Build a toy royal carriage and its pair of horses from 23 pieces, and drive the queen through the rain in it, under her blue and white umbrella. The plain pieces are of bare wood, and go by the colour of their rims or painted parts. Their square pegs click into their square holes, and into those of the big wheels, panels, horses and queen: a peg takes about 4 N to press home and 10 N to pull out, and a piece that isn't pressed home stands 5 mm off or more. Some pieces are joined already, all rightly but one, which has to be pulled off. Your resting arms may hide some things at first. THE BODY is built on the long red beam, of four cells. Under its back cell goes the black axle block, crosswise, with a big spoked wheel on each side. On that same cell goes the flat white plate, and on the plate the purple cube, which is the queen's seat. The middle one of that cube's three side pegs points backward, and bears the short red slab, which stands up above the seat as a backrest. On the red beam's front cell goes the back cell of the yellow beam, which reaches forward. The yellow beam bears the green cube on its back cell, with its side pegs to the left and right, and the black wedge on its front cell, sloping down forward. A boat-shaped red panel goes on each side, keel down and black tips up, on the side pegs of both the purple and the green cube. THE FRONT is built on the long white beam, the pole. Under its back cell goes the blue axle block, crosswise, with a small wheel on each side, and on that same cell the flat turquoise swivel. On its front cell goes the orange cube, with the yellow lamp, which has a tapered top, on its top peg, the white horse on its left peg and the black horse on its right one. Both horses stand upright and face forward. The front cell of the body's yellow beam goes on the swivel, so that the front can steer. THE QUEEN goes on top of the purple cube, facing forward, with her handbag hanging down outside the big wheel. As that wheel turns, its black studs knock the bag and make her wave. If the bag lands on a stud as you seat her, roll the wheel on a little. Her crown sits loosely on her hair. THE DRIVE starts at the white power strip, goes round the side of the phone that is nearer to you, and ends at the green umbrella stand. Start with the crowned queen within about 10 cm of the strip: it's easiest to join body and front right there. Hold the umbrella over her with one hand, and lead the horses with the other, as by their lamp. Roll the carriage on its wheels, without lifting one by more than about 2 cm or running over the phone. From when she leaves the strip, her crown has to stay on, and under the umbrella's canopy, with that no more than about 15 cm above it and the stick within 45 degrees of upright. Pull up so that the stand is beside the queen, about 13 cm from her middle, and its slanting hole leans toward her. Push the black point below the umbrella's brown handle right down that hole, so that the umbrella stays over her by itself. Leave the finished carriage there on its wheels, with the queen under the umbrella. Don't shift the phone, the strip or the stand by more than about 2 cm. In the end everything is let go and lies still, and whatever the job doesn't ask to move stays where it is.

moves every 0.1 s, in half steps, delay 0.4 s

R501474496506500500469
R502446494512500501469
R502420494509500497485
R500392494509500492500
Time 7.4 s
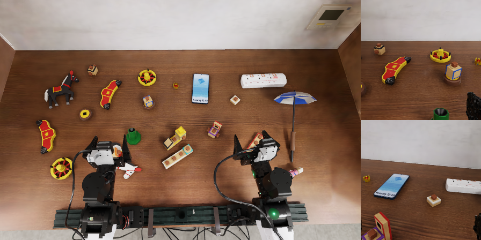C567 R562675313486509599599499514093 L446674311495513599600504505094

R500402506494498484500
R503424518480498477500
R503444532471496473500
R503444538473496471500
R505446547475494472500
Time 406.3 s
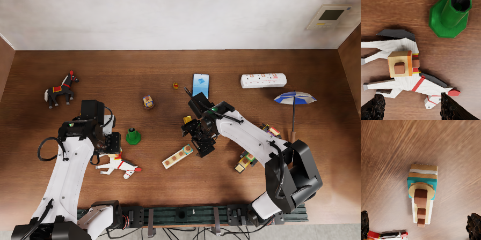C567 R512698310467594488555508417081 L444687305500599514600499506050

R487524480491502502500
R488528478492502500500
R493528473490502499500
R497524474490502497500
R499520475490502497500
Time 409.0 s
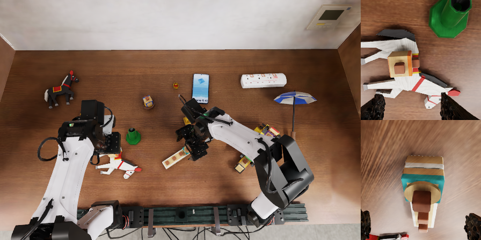C567 R507704307465592483554505416076 L444687305500599514600499506050

R495516496499500498500
R499512498
R499514498497500497500
R496514499
R496514499499498498500
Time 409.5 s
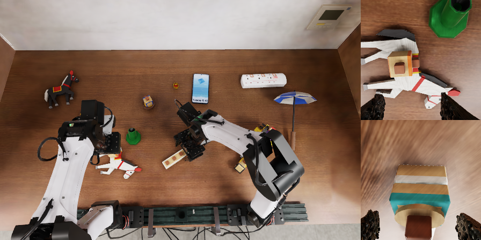C567 R505710306467592480555502417063 L444687305500599514600499506050

R498506499
R498502501
R499498504
R499498504
R499498504
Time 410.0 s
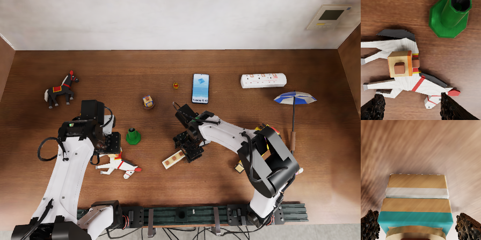C567 R504713305469592478555498417063 L444687305500599514600499506050

R499498504
R499498504
R499498504
R499498504
R499498504
R499498504
R499498504
R499498504
R499498504502500499460
R498498506502500501460
R498496506502500501460
R498496506502500501470
R498496506502500501470
R498496506502500501470
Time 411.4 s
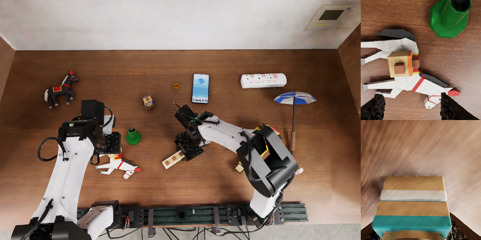C567 R504713304469592477556498417036 L444687305500599514600499506050

R496496505
R496496505
R497496503
R499496504
R499496504
R497496503
R497496503
R499496504
R499496504
R499496504
R497496503
R497496503
R499496504
R499496504 L500500500501484498500
R499496504 L500500500499468496500
R497496503 L498500499500454494500
R497496503 L498500501500448494500
R499496504 L498500501500444492500
R499496504 L496500501500444492500
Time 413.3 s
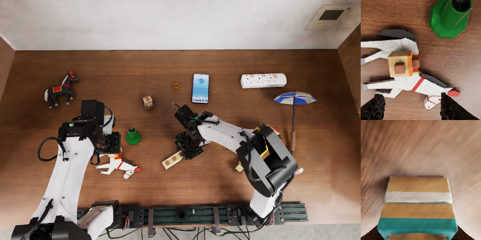C567 R504713305469592477556498417031 L444687305500599514600498508050

R499496504 L496502501500442492500
R499496504 L496502501500442492500
R497496503 L497504503500442492500
R499498504 L495504503500440492500
L495506503500440492500
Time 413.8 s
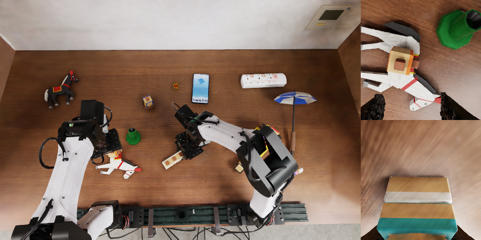C567 R504713305469592477556498417031 L444687305500599514593495537050

L495506503500440492500
L495508503498442493500
L496510501498442493500
L495512503498442493500
L495514503498440493500
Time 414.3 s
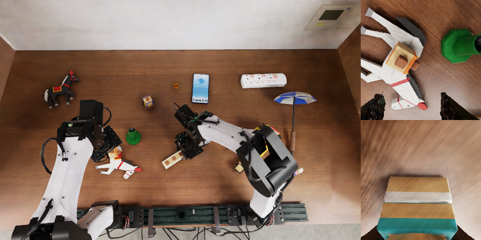C567 R504713305469592477556499417031 L443687306500599514575490566050

L494516500498440493500
L492518498496440493500
L493520496496440493500
L493522496496440493500
L493526496496442493500
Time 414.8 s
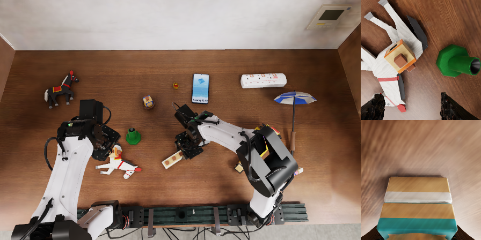C567 R504713305469592478556499417031 L442687307500599515548487587050

L493528496496442493500
L495536494494446492500
L495538494493454494500
L496538493493462496500
L496530493495472496500
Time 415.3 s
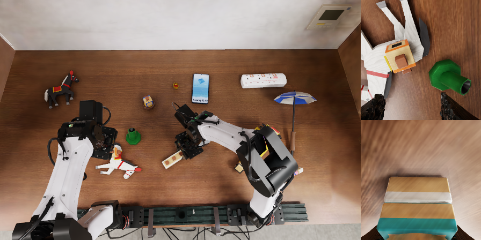C567 R504713305469592478556499417031 L441689307500599516515484598050

L496526493496482499500
L496526493496488501500
L498528493496492501500
L498530493494496500500
L496526493494496500500
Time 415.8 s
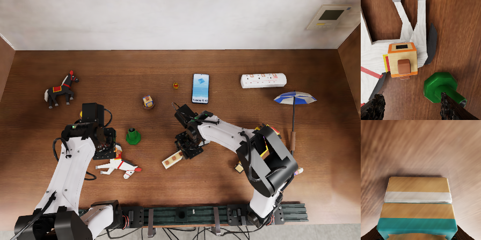C567 R504713305469592478556499417031 L441693308500599516492484598050

L497520491494498500500
L498516493
L498514493
L498512493
L498514493
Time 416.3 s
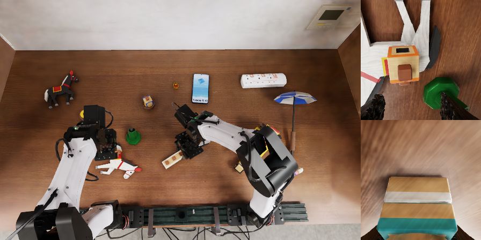C567 R504713305469592478556499417031 L440696308500599516489484598050

L498512493
L498512493
L498512493
L498512493
L498514493
L497512495
L497508497
L499504498
L499504498
L499504498
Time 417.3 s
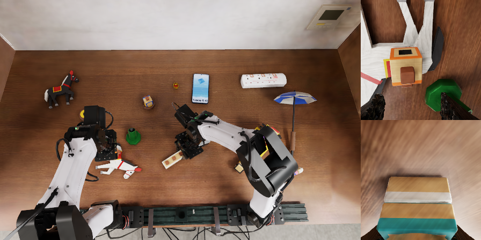C567 R504713305469592478556499417031 L440697307500599515489485598050

L499504498
L499504498
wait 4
L498516499494498500500
L500530500489498501500
L501534498485500500500
L501530498488500499500
L500522500492500500500
L502518501494502498500
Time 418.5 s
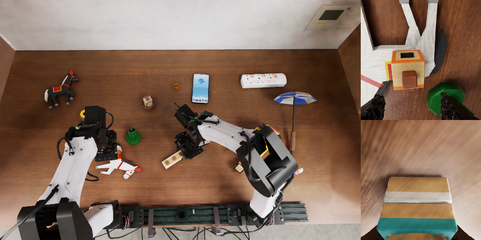C567 R504713305469592478556499417031 L440700307499599512488488599050

L501516498494502498500
L501512498
L502512499494500498500
L502514501494502498500
L502514501
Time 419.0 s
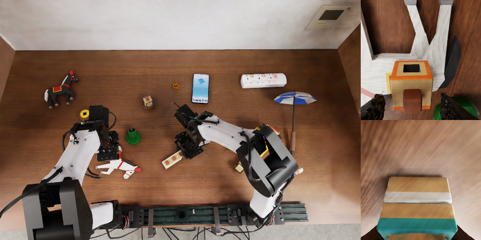C567 R504713305469592478556499417031 L440706307500600505487495599050

L501506502
hold
hold
hold
L502500501498502499460
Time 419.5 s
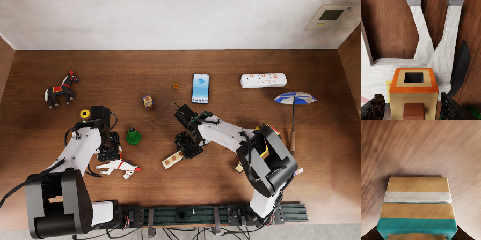C567 R504713305469592478556499417031 L440709306500600501487499599050

L502500501498502499460
L502500501498502499471
L502500501498500499470
L502500501498502499470
hold
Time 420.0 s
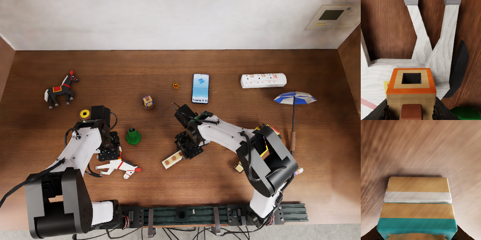C567 R504713305469592478556499417031 L440709306500600501487499599031

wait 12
L501474504510500501490
L501448504518500501490
L504422514521502500490
L507402525521504500490
L509412534518504497490
L525412541521508494490
L543412538522512488490
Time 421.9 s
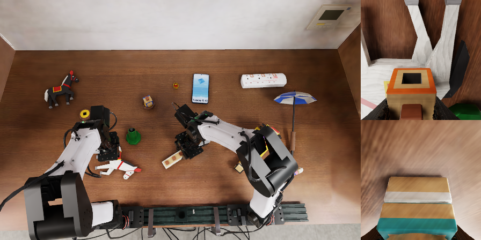C567 R504713305469592478556499417031 L440706306500600502487498599031

L546418536522512488490
L559420534524516482490
L572424532523518478490
L569432527523518478490
L577436523524520476490
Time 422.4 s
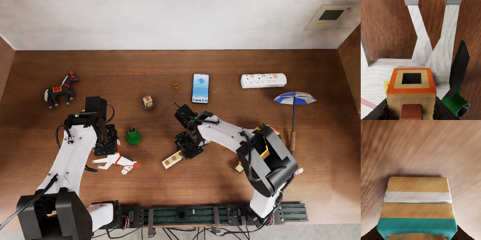C567 R504713305469592478556499417031 L442693309502600507491493599031

L586438519524522474490
L575444516522520475490
L580444513522520473490
L588444513524522469490
L576448512522520473490
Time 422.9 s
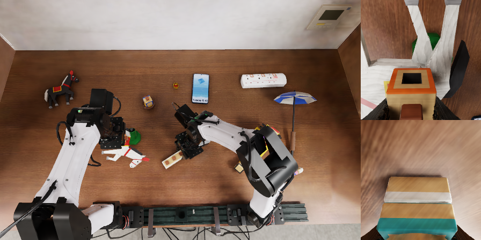C567 R504713305469592478556499417031 L453685314513598514501486599031

L580450505521520471490
L589450503522524469490
L575456499518520474490
L577462487513522470490
L587464482513524469490
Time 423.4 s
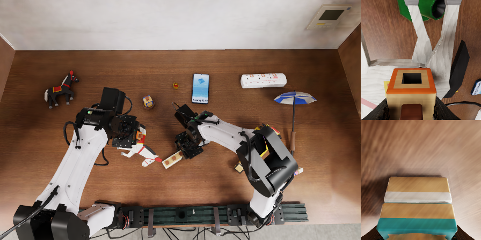C567 R504713305469592478556499417031 L467681315528594518511478597031

L570470481512520474490
L574474470508522471490
L579478467509524469490
L587482461508528467490
L582488455506528466490
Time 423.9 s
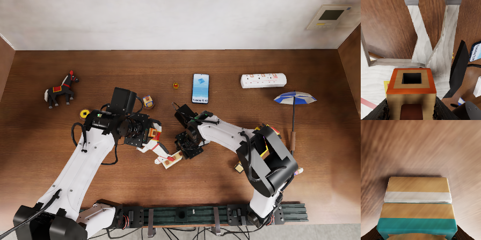C567 R504713305469592478556499417031 L481677316543588521522467592031

L562494460504522472490
L546498464502516478490
R500472500503502503490 L529488473503510482490
R500444500507504506490 L521480479502506486490
R513428520513498512490 L517474486503504488490
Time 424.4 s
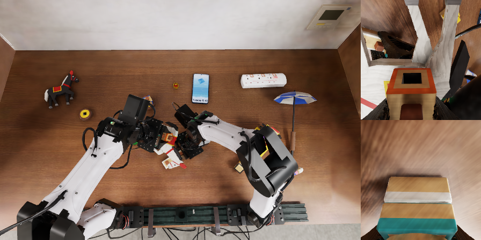C567 R504713305469592478556499417031 L494679312557580518531459586031

R524424540518490518490 L514476487503504490490
R517432542519484520490 L510486488500502494490
R497436551528474527490 L510488488
R483442551531466530490 L510488488
R472446552535460531490 L508490488
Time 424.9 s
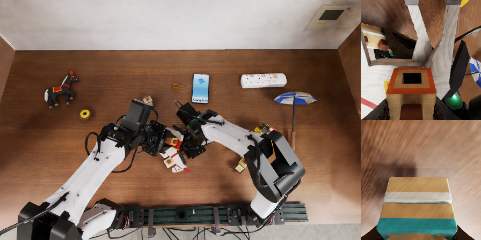C567 R507708306469593480554500416031 L498679310563576516532456584031

R466448552537458532490 L508490488
R463452547537458530490 L508490488
R451442552540456533490 L508492488
R440434555542456535490 L508492486
R434428555543456538490 L508494486
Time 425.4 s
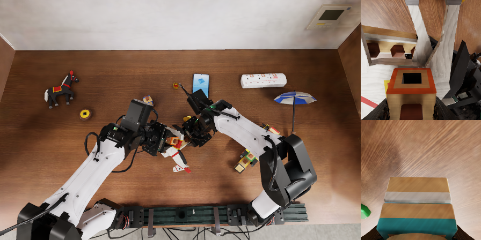C567 R508699316460591491563520425031 L498679310564575516532455584031

R444446540540458528490 L508494486
R452460530537460523490 L508494486
R442452533538460528490 L508494486497502495490
R435444535539460530490 L510494482495504494490
R428436531541460531490 L513492477492504491490
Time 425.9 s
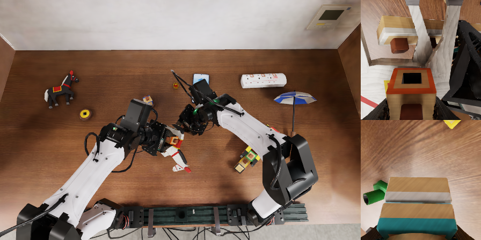C567 R503691327448585504573547449031 L498678310564575517532455583031

R424428530543460531490 L516492473492506491490
R418420522544460534490 L519490470491508489490
R414414514544462536490 L524490468489510486490
R422418504532468532490 L528490462486512483490
R432426482522472532490 L534492456485514481490
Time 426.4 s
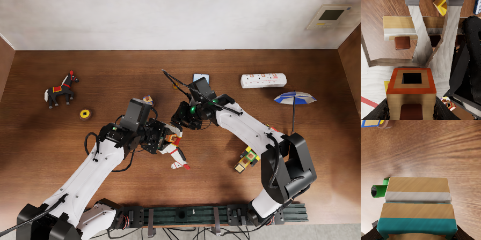C567 R498689332441580511577560478031 L496679313560577522531453583031

R438428469516476530490 L537494453483516480490
R439430459512478531490 L539494451483516480490
R445432453508478529490 L540494449482518478490
R455430453504480528490 L541492452483518478490
R462430453502480528490 L541492454483518478490
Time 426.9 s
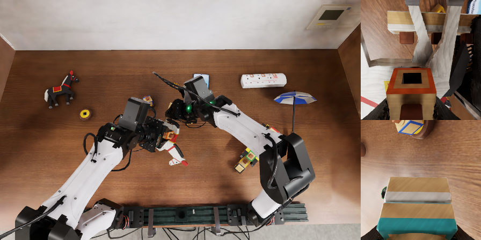C567 R493686336436574519576565503031 L494678315557578526529451582031

R466430452502480530490 L541492454483516478490
R468432453500480529490 L540492457485516481490
R467432455500480529490 L537494459487514481490
R464432458500480529490 L534494462488514484490
R462432460499480531490 L532496462488514484490
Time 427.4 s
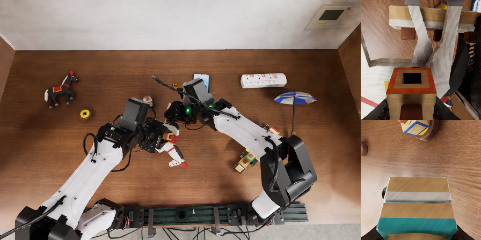C567 R492686335436573522576565507031 L494679314557578524530453583031

R459432461499480531490 L532496463487512486490
R457432460497480530490 L529496465487512486490
R457434460497480530490 L529496465487512486490
R457434460497480530490 L529496465487512486490
R457434460497480530490 L529496465487512486490
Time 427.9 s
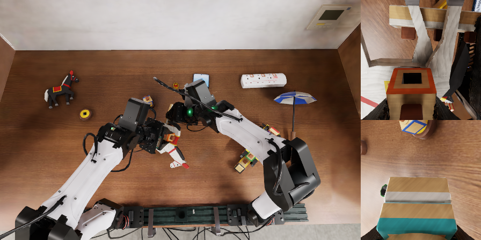C567 R494685334436573522576564508031 L495678313559577523530453583031

R457434460497480530490 L529496465487512486490
R457432460497480530490 L529496465487512486490
R459434461498480529490 L529496465487512486490
R459438463496480528490 L529498465487512486490
R457442462496480528490 L529500467487512486490
R459442463496480528490 L529502467487512488490
R459442463496480528490 L529502467487512488490
R457442462494480527490 L529502467487512488490
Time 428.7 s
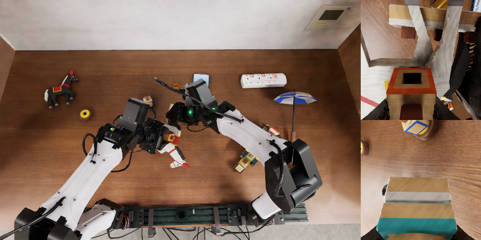C567 R494685334435573523576565508031 L495678313560577523530452583031

R457442462494480527490 L529502467487512488490
R459442463494480527490 L529502467487512488490
R459442463494480527490 L529502467487512488490
R457442462496480528490 L529502467487512488490
R457442462494480527490 L529502467487512488490
R459444463494480527490 L529502467487512488490
R500500500500500500490 L500500500500500500490
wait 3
R499498498
L500500500
hold
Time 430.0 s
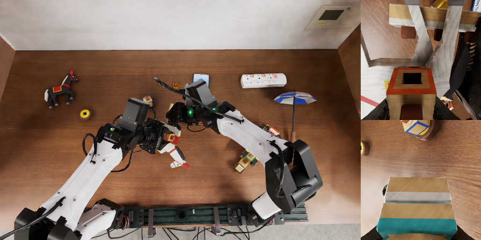C567 R494684334435572524576565509031 L495677313560577523530452582031

hold
hold
R499498498
R497498497
R499498498
R499498498
R497498497
R497498497
R497498497
R497498497
R497498497
R497498497
R497498497
R497498497
R499498498
R500500500
R500500500500500500490
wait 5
R495510509501498504490
R492518519500494508490
R485530529499490512490
R479542537496488513490 L504504493
R469546541495486511490 L505504491
R464544544494486507490 L507502490
R458530542498486506490 L507498490
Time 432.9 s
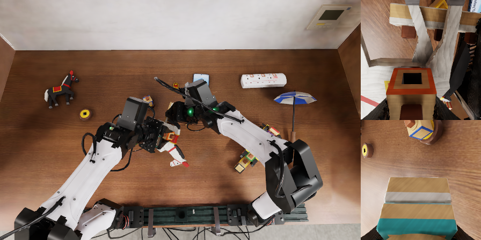C567 R493684335433570525573567511031 L494677314559577524529451582031

R455520539500488508490 L509498490
R456508529502488509490 L509498490
R454506520500490508490 L509496492
R462508508498494501490 L506494495
R474526503494500492490 L502494499
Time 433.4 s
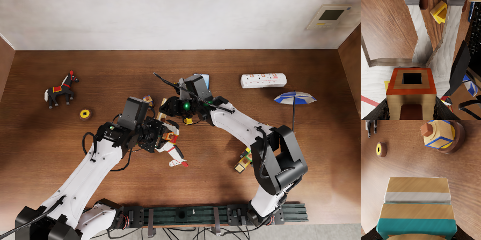C567 R486685341424562518564575517031 L494678314558578524530453583031

R485534500492506485490 L502494501
R494530498491508483490 L500494500
R512526493494510484490 L500494500
R526518495498512485490 L500494500506500502490
R531520501501514484490 L499494502506500502490
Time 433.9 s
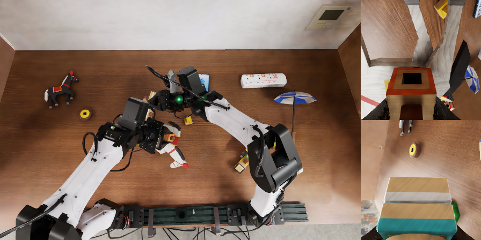C567 R476674340415551512552581526031 L495678313560577521530454584031

R537530496498512485490 L497496503
R536528492500508487490 L494496507506496502490
R536528490497506489490 L489498507507494504490
R534528489497504491490 L486500511507494506490
R528526490496502493490 L483500514507492506490
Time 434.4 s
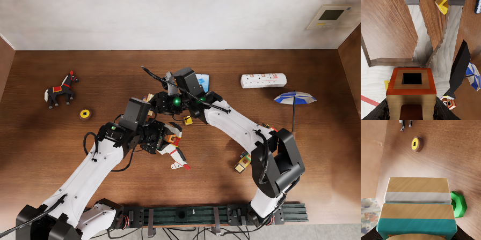C567 R475672336416553512555580524031 L496678312561576520531454583031

R529526488494500492490 L481500515508490509490
R529526488493500494490 L478504518509488511490
R532524484493500494490 L475504520509488511490
R532524484495498494490 L473504521509488511490
R525524486495498494490 L469506526511486514490
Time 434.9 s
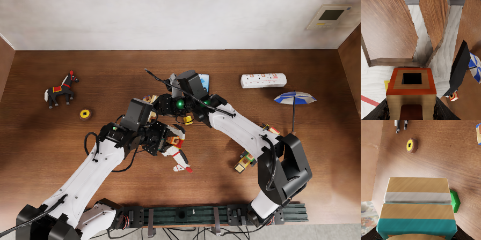C567 R479672335418555515557579523031 L499677310565574516533454582031

R520522487495496494490 L464508529510484515490
R518524489495496494490 L464508531512482516490
R518522489495496494490 L464508531512482516490
R518524489495496494490 L464508531512482516490
R518524489495496494490 L464510531512482516490
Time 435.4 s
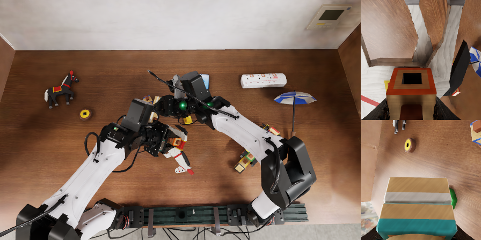C567 R481672334418556516558578522031 L500676309567573514533454582031

R518522489495496494490 L464510531512482516490
R518522489495496494490 L464510531512482516490
R518524489495496494490 L464510531512482516490
R518522489495496494490 L464508531512482516490
R518524489493496494490 L464510529510484515490
R518526489493496494490 L464512529509482517490
R518526489493496494490 L464512529509482517490
R532524482492500491490 L464512529509484517490
R558524471487508486490 L464512529510484515490
R569524464486512483490 L464512531509482517490
R553524491494514486490 L478504518507490511490
R540554512493514481490 L491496510507496504490
R533562516491512481490 L488500511507494506490
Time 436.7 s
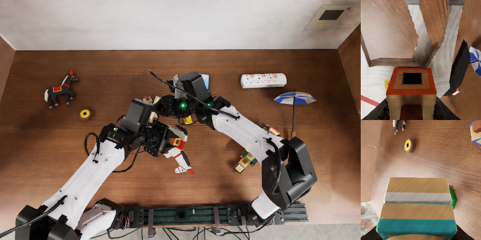C567 R482671333419556515558579521031 L499677309566573515533453582031

R533562516491512481490 L488500511507494506490
R531562515491512481490 L488500511507494506490
R531560515491512481490 L488500511507494506490
R531560515493512481490 L488500511507494506490
R531560515493510481490 L488500511507494506490
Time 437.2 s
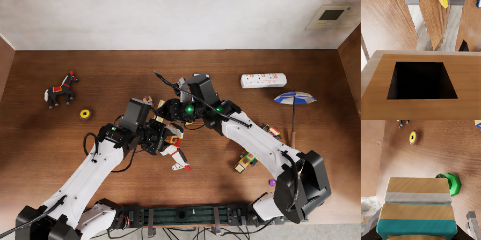C567 R486666328418555515557579520031 L497678311563575519531453583031

R531558515493510481490 L489500509505494506490
R530558513492510483490 L489498507505496506490
R530558513492510483490 L492500506503496505490
R530558513492510483490 L494500507
R530558513492508483490 L494500505
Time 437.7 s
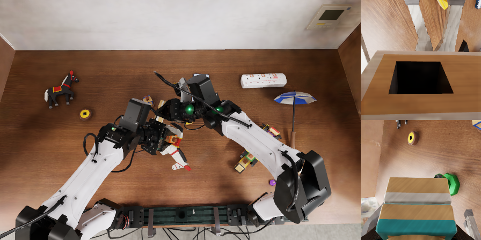C567 R486667328419556516558579519031 L497678311563576520531453582031

R530558513492508483490 L494498505
R530558513492508483490 L494498505
R530558513492508483490 L494498505
R530558513492508483490 L494498505
R524552511494508484490 L494498505
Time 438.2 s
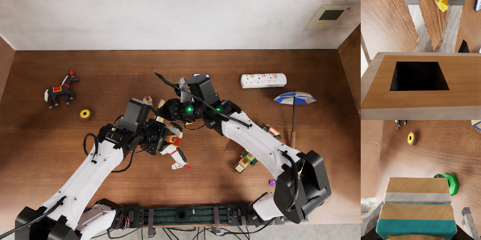C567 R486667328419556516558579519031 L496678312562576520531452582031

R516542511498504487490 L497496503
R506534508499502489490 L502494499
R503532509500502492490 L510490495500506494490
R503532509500502492490 L511490493500506494490
R505532510500504492490 L511490493500506494490
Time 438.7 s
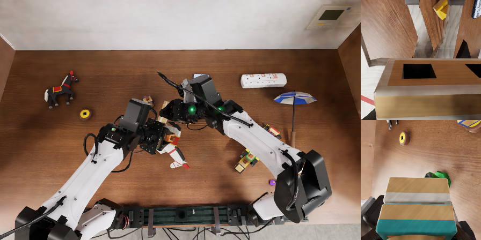C567 R489670328421559516561578515031 L495679313558578523531453583031

R505532510500504492490 L511490493500506494490
R505532510500504492490 L511490493500506494490
R506530508498502491490 L511490493498506491490
R504530507498502491490 L510490495500506494490
R503530509500502492490 L510490495500504494490
R503530509500504492490 L508492494500504494490
R503530509500504492490 L508492494500504494490
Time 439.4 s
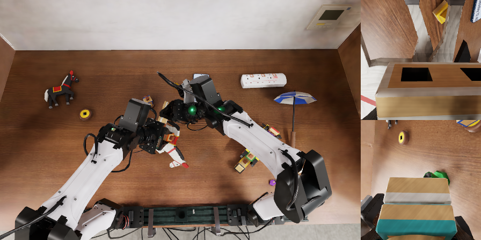C567 R489670328421559516561577515031 L494679313557578524530453583031

R500522506500502494490 L508492494500504494490
R494514505499500496490 L508492494500504494490
R491508503501500498490 L508492494500504494490
R486502504502498501490 L508492494500504494490
R479506508503494505490 L507492496500504494490
R475510514506492508490 L507494496499504496490
R478516512505492506490 L507496498
R483530509501492502490 L505496497
R485536510502490501490 L504498499
R485540510502490501490 L504498499
R493542510503490503490 L504498499
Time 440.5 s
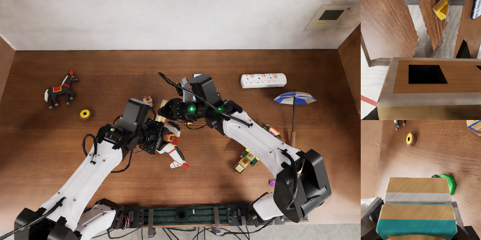C567 R487668329418555515557580519031 L495678313559577523530453583031

R499542512503492503490 L504498499
R503542509 L504498499
R500540506 L504498499
R498534506 L504498501
R498532508
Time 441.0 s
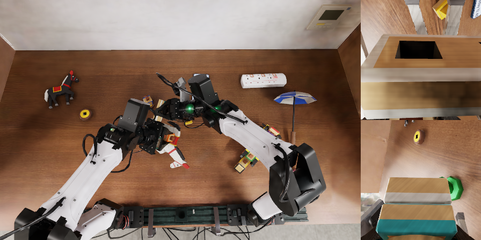C567 R485669330414550512551582525031 L495678313559577523530453583031

R500532508
R500532508
R500532508
R499532510
R499532510
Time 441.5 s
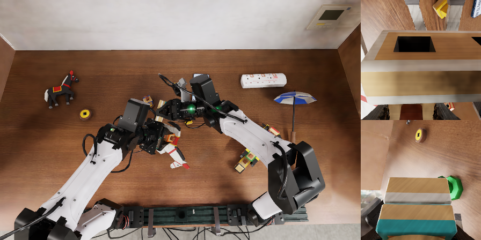C567 R485670330413549510549583526031 L495678313560577523530453583031

R500528508
R502522509
R502522507
R502518507
R500514506
R500514506
R500514506
